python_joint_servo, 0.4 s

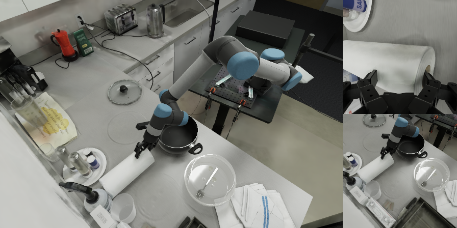R joints -203 -29 75 -168 -77 71, 866 -155 86, 57 0 -82, -82 -1 -57, 73. Camera 1086 293 1048, -43 -44 -79, -72 69 0
arm.servo_j([-3.535, -0.504, 1.305, -2.936, -1.347, 1.235])
arm.gripper.move(0.073)

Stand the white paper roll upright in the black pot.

arm.servo_j([-3.540, -0.581, 1.344, -2.885, -1.346, 1.230])
arm.gripper.move(0.034)
